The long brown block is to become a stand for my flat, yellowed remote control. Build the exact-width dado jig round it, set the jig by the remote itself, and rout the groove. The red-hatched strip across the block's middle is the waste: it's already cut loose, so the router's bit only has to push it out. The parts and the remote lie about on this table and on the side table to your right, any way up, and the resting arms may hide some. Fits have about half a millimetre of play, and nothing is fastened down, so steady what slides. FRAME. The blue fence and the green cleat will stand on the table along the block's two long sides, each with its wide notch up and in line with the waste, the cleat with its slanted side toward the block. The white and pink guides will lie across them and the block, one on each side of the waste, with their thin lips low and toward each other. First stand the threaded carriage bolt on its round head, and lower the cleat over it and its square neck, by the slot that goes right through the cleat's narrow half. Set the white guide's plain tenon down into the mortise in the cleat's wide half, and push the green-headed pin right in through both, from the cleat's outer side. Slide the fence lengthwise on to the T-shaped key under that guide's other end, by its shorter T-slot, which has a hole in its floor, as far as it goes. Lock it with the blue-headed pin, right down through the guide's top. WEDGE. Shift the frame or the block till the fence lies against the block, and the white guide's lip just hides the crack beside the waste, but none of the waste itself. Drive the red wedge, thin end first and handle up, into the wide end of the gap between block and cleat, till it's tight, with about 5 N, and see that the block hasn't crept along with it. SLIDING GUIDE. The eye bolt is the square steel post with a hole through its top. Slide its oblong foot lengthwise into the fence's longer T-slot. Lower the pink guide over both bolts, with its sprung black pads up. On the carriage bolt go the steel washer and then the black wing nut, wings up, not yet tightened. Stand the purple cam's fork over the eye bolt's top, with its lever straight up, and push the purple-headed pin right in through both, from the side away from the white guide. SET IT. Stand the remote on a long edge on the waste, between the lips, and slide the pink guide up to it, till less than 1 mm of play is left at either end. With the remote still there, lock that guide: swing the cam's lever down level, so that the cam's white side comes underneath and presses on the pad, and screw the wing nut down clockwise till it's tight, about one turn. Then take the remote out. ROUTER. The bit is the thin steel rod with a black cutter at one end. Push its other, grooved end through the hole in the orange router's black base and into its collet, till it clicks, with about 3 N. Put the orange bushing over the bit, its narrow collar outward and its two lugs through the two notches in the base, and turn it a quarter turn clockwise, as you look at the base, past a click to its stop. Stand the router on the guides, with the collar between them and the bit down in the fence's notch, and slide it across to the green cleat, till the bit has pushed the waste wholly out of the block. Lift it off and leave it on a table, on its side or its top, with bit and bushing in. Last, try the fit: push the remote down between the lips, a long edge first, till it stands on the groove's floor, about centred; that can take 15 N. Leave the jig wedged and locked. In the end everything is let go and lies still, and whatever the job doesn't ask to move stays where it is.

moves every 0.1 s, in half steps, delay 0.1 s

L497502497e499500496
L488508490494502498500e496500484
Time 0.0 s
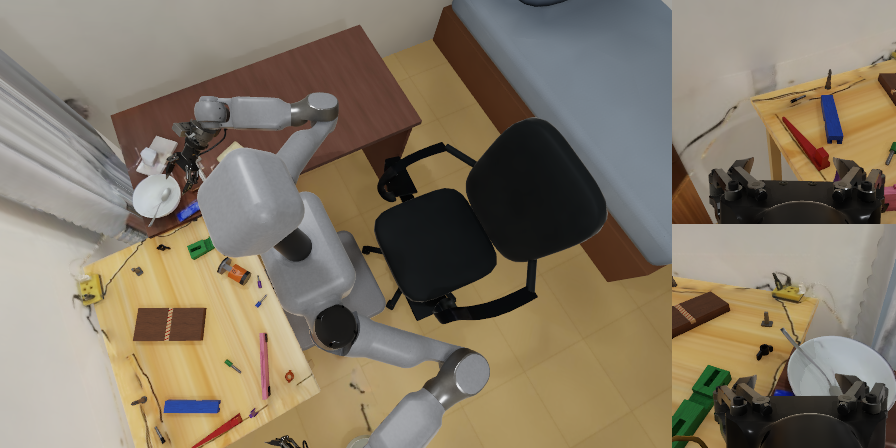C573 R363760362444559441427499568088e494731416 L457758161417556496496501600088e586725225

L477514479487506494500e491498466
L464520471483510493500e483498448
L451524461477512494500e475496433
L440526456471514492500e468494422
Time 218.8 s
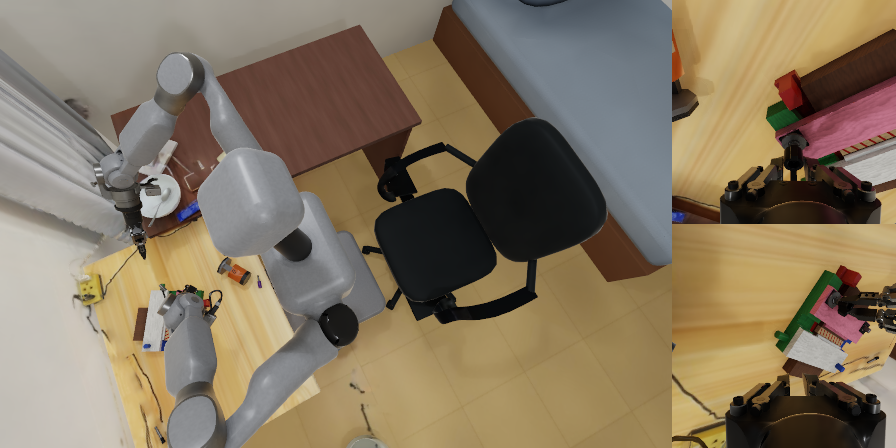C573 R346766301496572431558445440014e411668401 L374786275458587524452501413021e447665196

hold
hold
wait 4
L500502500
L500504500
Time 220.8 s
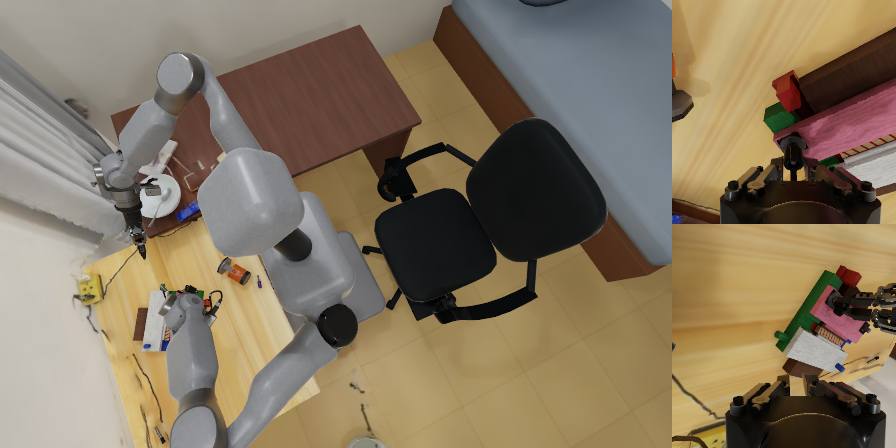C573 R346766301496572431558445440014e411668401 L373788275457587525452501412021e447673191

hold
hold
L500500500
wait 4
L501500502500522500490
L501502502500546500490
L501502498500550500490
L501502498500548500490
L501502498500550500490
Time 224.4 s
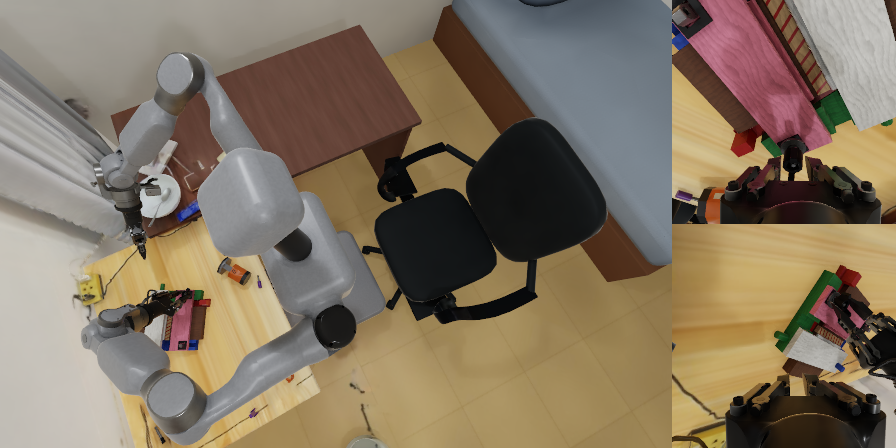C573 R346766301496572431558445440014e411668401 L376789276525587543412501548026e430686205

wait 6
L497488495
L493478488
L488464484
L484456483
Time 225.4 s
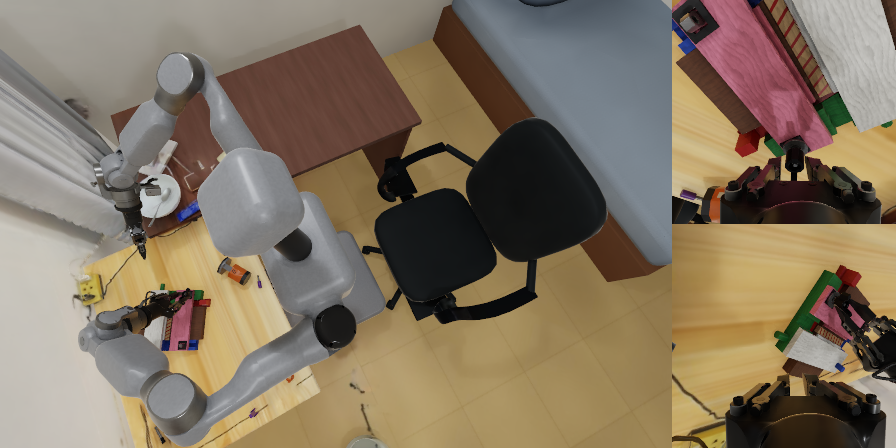C573 R346766301496572431558445440014e411668401 L376787274526587543413502548026e430685205

L483452481497498503500e511488489
L484450477495496503500e513482489
L506448456483484508500
L524452430468472512500
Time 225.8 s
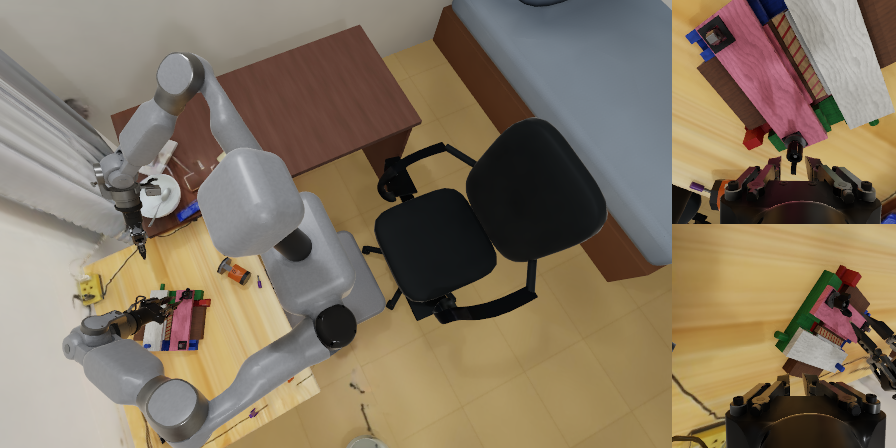C573 R346766301496572431558445440014e411668401 L373777267521590539409502542026e436679201

L556462412469470508500
L574474406474468505500
L583486403479468500500
L584490407485470500500
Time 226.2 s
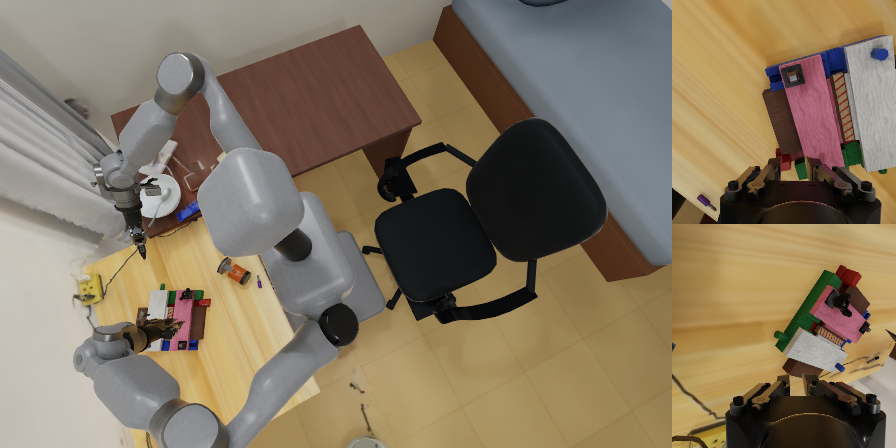C573 R346766301496572431558445440014e411668401 L383772250509596525402504521026e451665194

L584494407489468501500
L584494407490466499500e607468459
L585496410492466500500e607474465
L583498409494468500500
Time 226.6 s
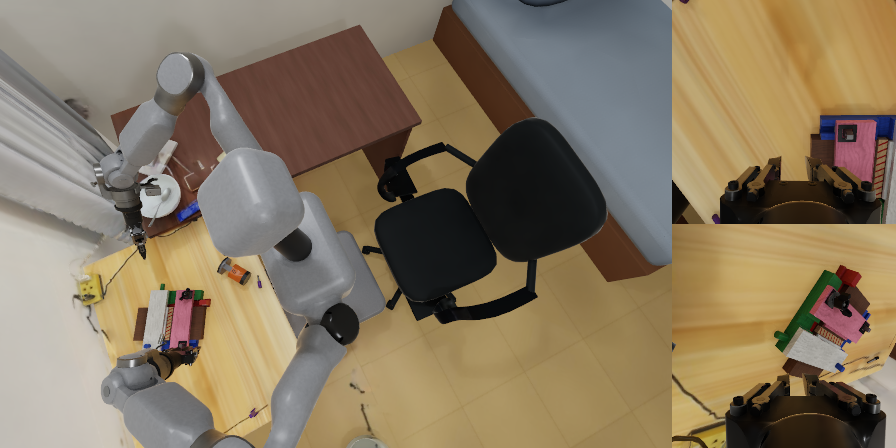C573 R346766301496572431558445440014e411668401 L401770227503598518400504493026e475659183

L585500410496468499500
L583502411496466501500
L583504411498464501500
L582504413499466502500
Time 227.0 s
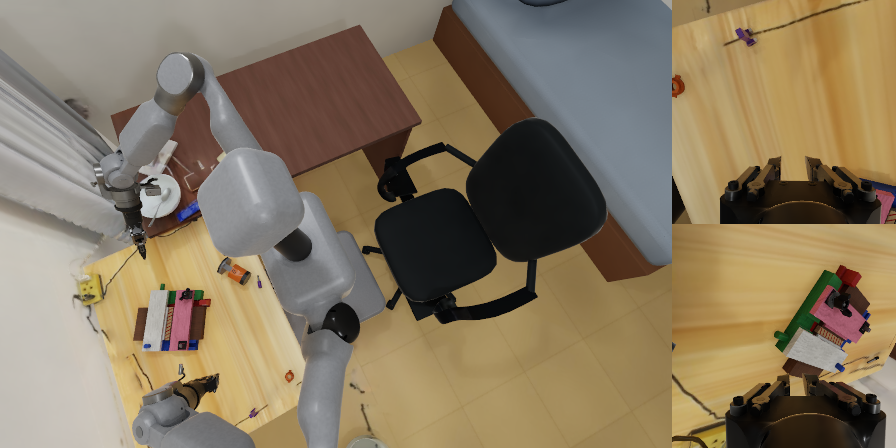C573 R346766301496572431558445440014e411668401 L418771208498599515405503468026e499660176

L580508412501464502500e623526491
L580510414503462503500e625530499
L575516417505464505500
L569520424507464506500
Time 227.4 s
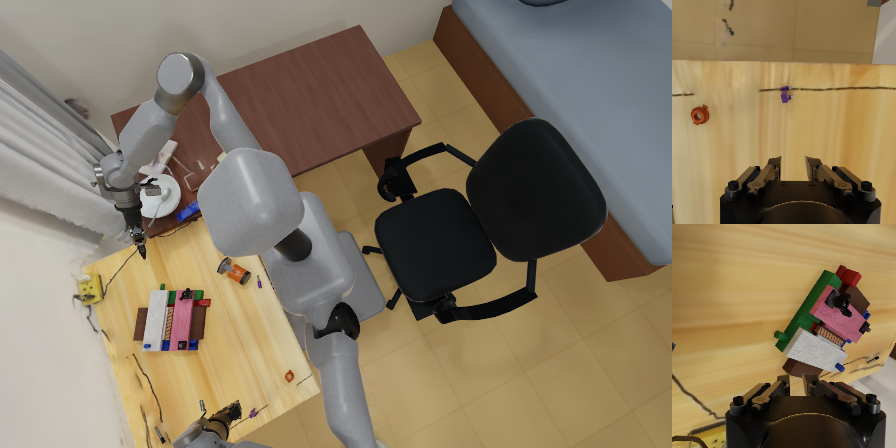C573 R346766301496572431558445440014e411668401 L434774189492599515417501445026e523668174

L552524446508468508500e593550509
L534526462507474510500e568528517
L520526479506482508500
L508524494507488506500
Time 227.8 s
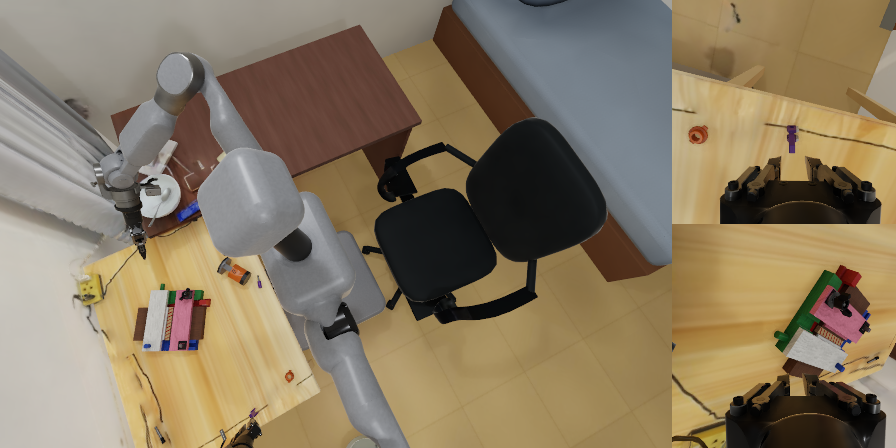C573 R346766301496572431558445440014e411668401 L441779180484597517428500431026e538676175

L502512501503494503500
Le499490504
Le495486503
hold
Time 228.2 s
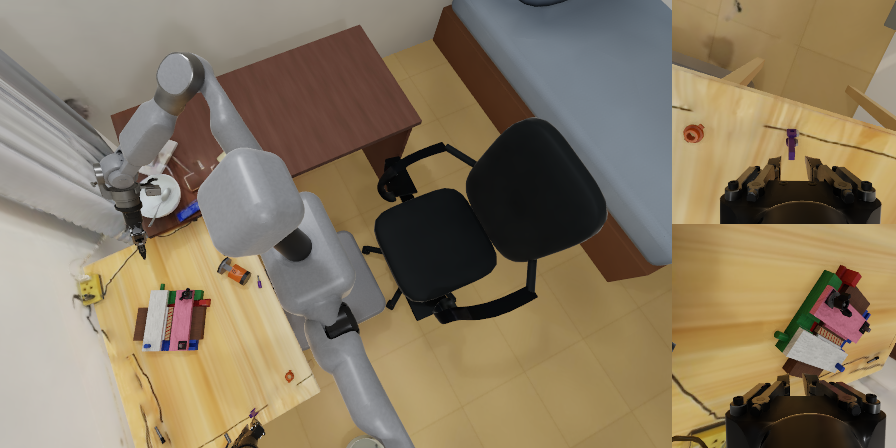C573 R346766301496572431558445440014e411668401 L442781180481597518431500428026e540678175

hold
hold
L495518505500508500495
L491538510500514500495
L491544510502508501500
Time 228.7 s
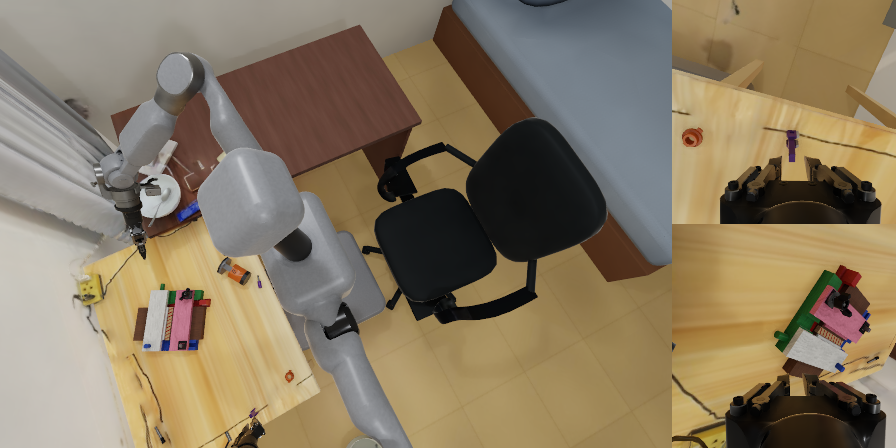C573 R346766301496572431558445440014e411668401 L441785181482597519427500432022e539678174

L492540508e478508488
L492540508e476502489
L496540507
L496528505
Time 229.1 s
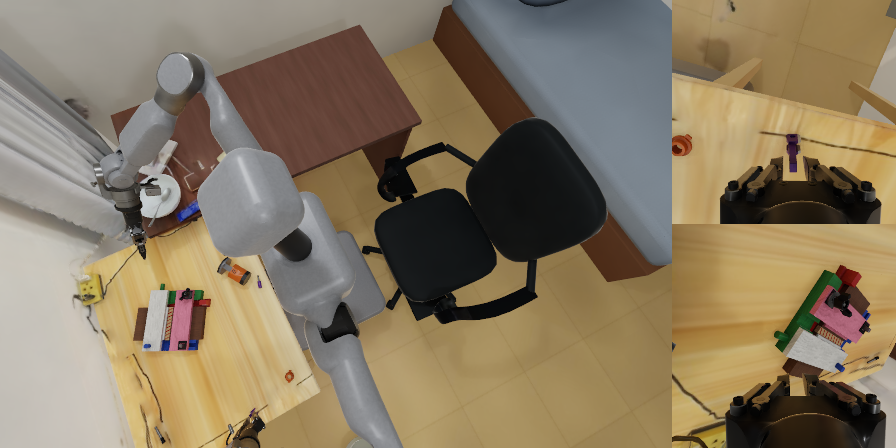C573 R346766301496572431558445440014e411668401 L440793182482596519426500432022e535681171

L497514503
L496504499
Le494492500
Le494490500
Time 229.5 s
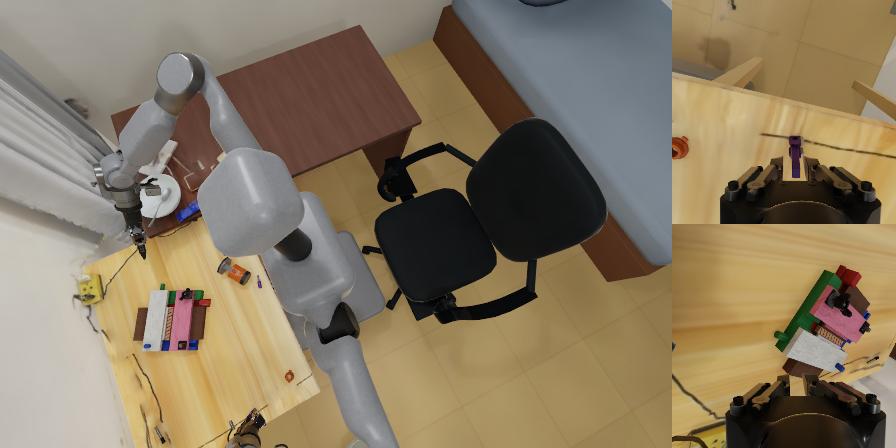C573 R346766301496572431558445440014e411668401 L439795183482596520426500432022e534682170

L501500496
hold
hold
hold
L501500498500500500478
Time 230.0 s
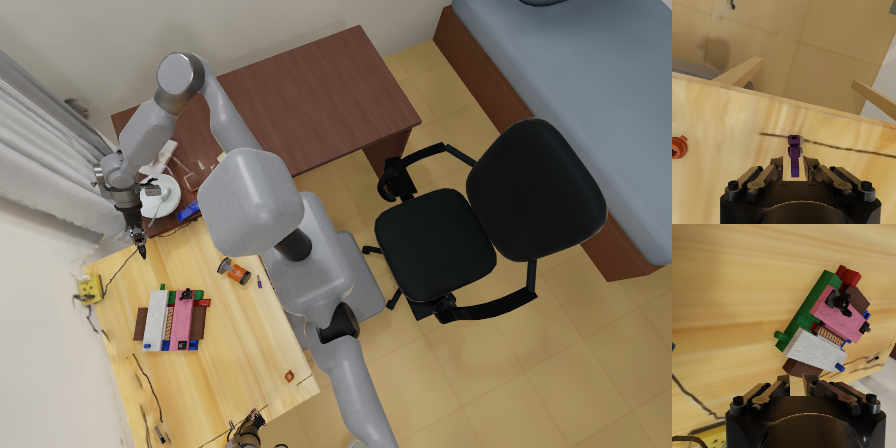C573 R346766301496572431558445440014e411668401 L439795183482596520426500432022e533681170

L501500498500500500478
L501500498500500500488
L501500498500498500493
L501500498498498499493
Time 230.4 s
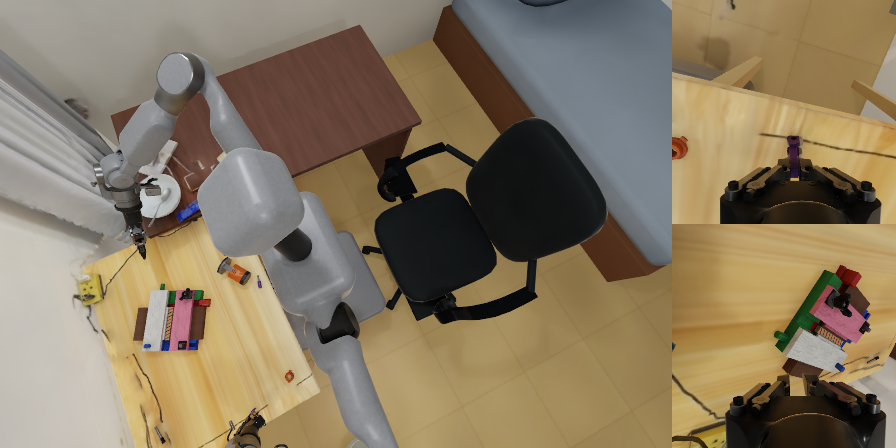C573 R346766301496572431558445440014e411668401 L439795183482596520426500432007e533681170

L499500498498500499493
hold
hold
hold
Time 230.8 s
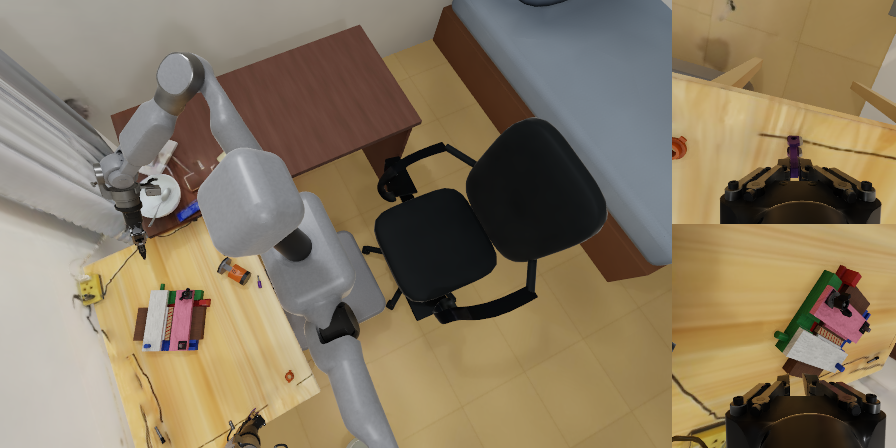C573 R346766301496572431558445440014e411668401 L439795183482597519427500432007e533681170

hold
L500486500
L501474498
L493454504500496500493
L489442509500490500493
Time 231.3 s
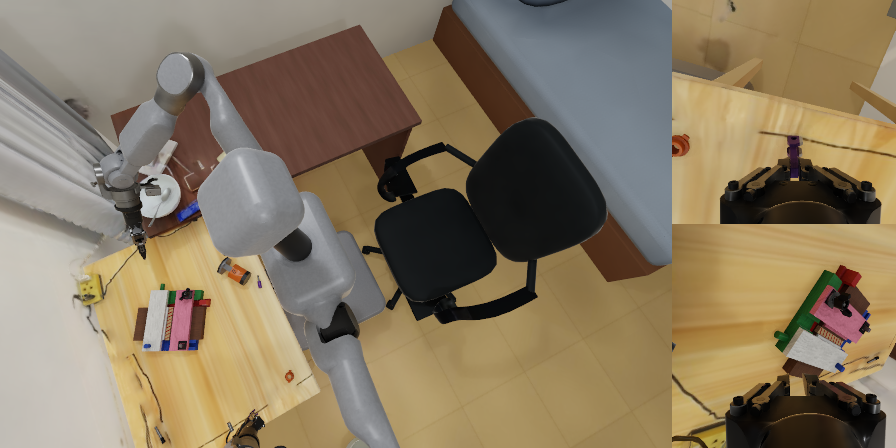C573 R346766301496572431558445440014e411668401 L439792183482597519427500432007e533679171

L456436531499482502493e476452512
L429440553499474502493e446442506
L422456565498474499493
L420468571498476499493
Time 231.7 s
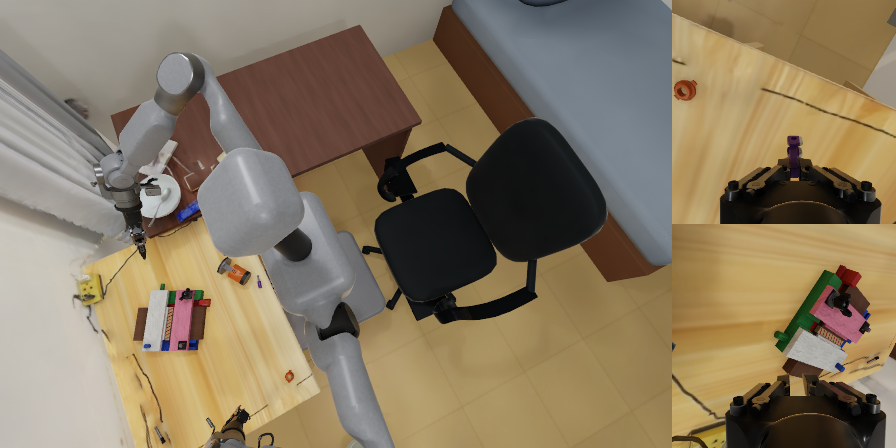C573 R346766301496572431558445440014e411668401 L427779191478596515442500418008e525669174

L420476571500478500493e401440512
L423480568500478500493e392422530
L427488561497476497493
L423488562499476498493
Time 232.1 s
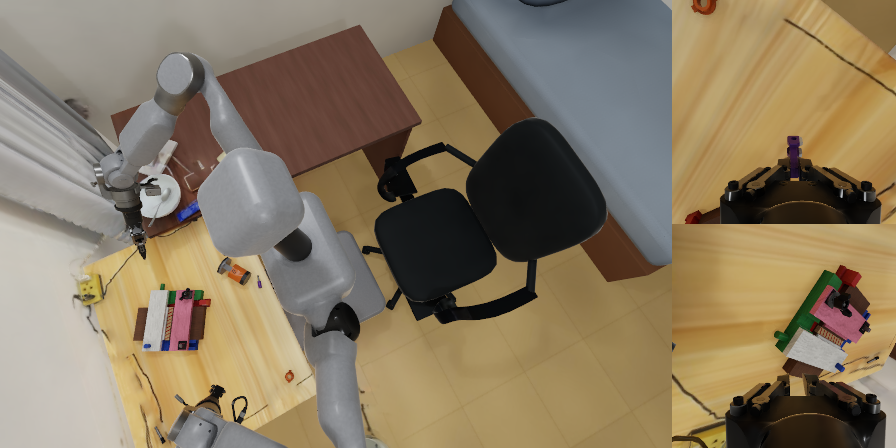C573 R346766301496572431558445440014e411668401 L410774205476596511460500408008e505657178

L415488568500476500493e377428570
L408488570498472499493e369416598
L408494564494470498493
L404498569498470501493
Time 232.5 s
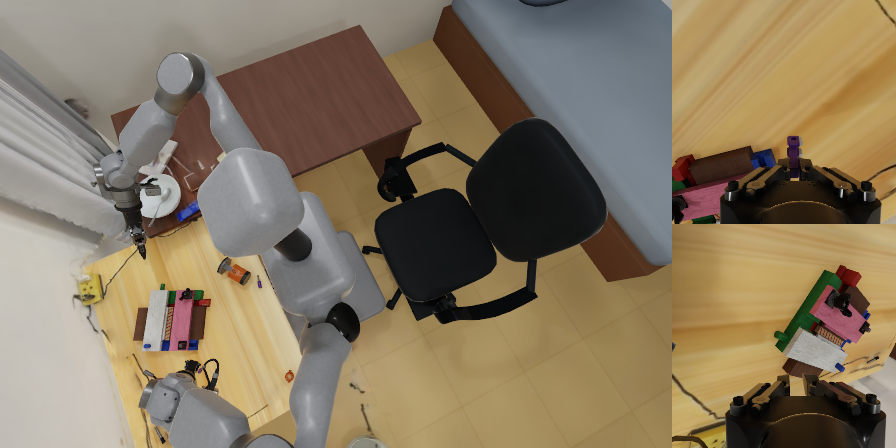C573 R346766301496572431558445440014e411668401 L392772219475597505481500402008e481646193

L410514568498470499493e388478597
L416526564498472499493e393498586
L446532537498480499493
L474534520500488500493
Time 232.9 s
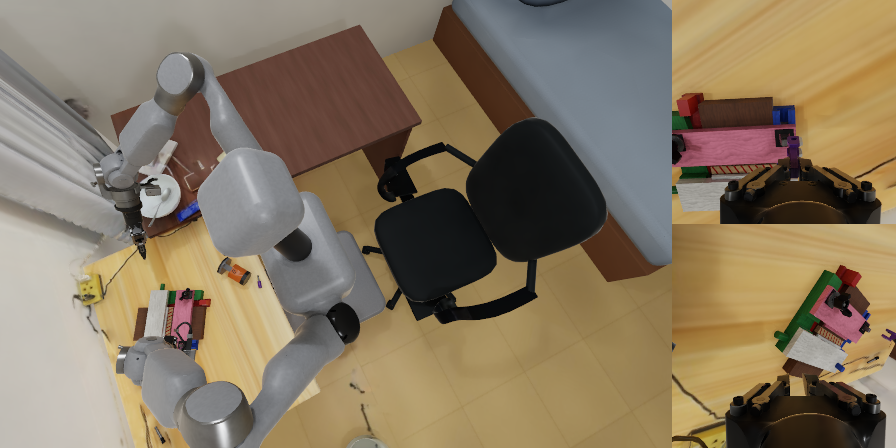C573 R346766301496572431558445440014e411668401 L376777231474597500501500400008e462644207

L492520506e483520487
L499508502e497514482
hold
hold
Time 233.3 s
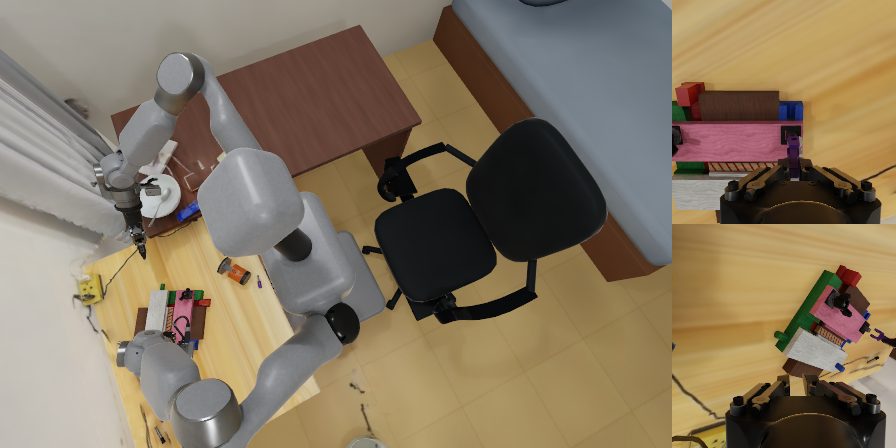C573 R346766301496572431558445440014e411668401 L375780232474597499503500400008e458647206

hold
L499504502
L497510503502498499493
L499508502e497516481
Le501512482
hold
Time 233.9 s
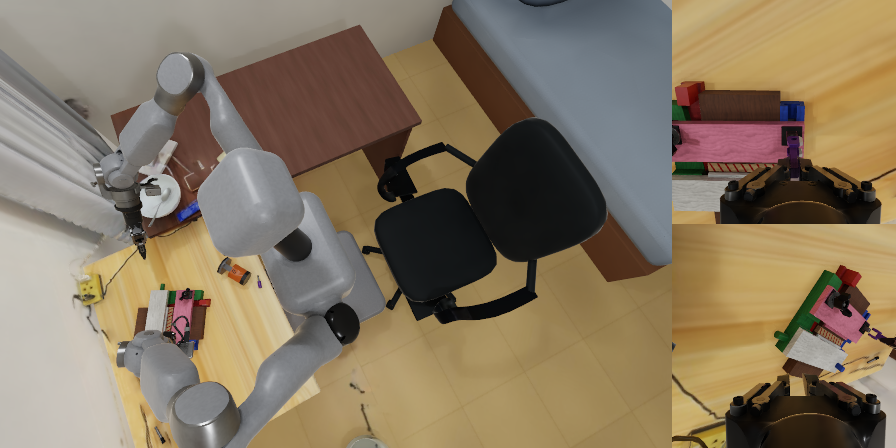C573 R346766301496572431558445440014e411668401 L375781232475597500504501400008e457648205

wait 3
L500502500
L500504500
L500502500e502510484
Le502510484
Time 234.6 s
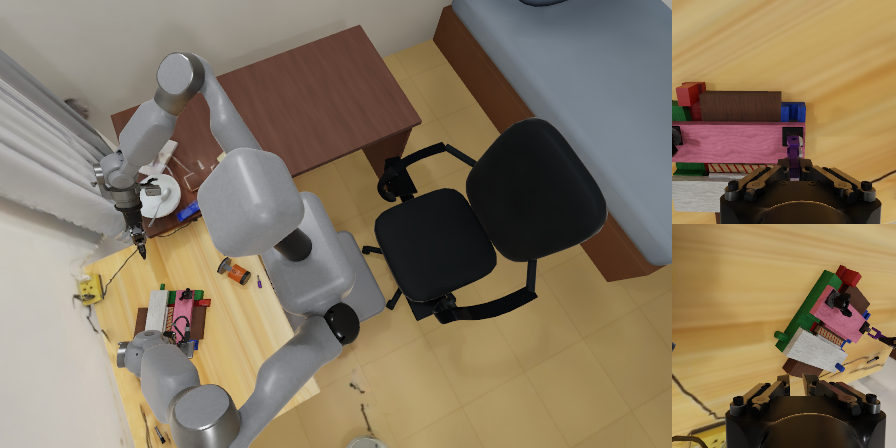C573 R346766301496572431558445440014e411668401 L375781232475597500504501400008e457649204

hold
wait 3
L500502500
L500506500
L500508500
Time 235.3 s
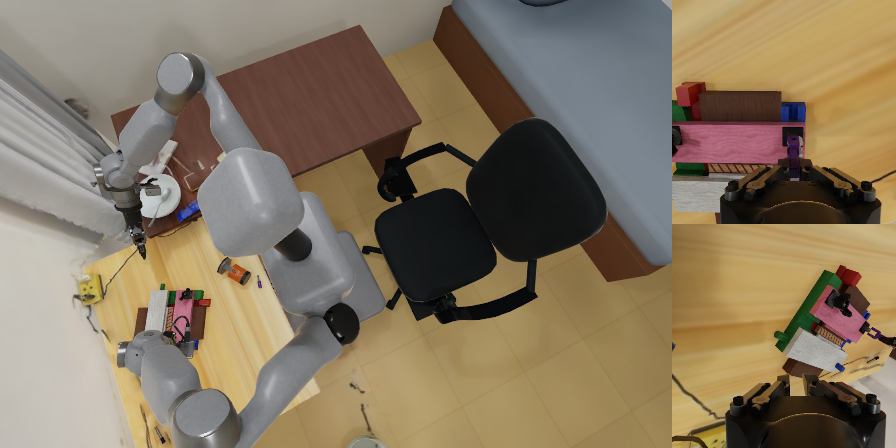C573 R346766301496572431558445440014e411668401 L375781232475597500504501400008e457651201

L499508502e500516479
L500508500e501520475
L501510504
L501510502
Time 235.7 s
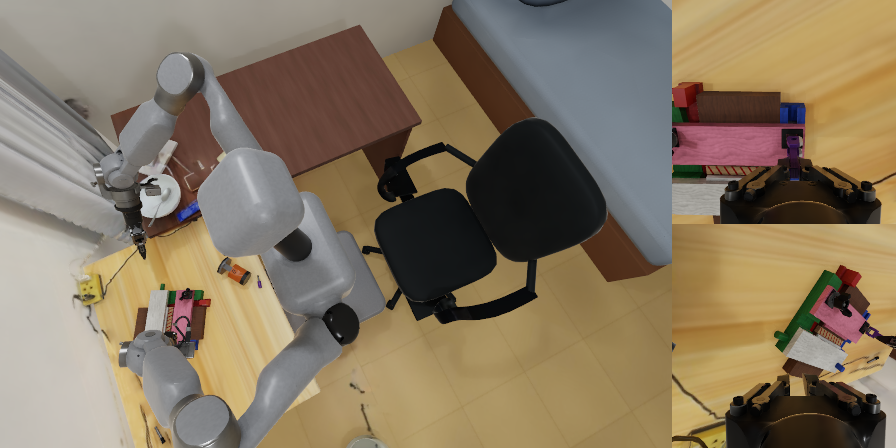C573 R346766301496572431558445440014e411668401 L375783232475597500504501400008e457653199

L499510502
L501506502
L502504501e502512486
L500504500e502512484
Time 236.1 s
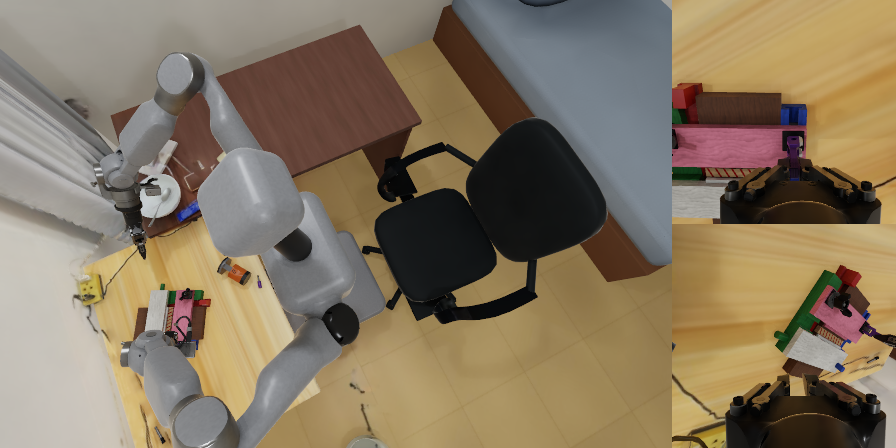C573 R346766301496572431558445440014e411668401 L375784232475597500504501400008e456654198

L501504504
hold
hold
hold
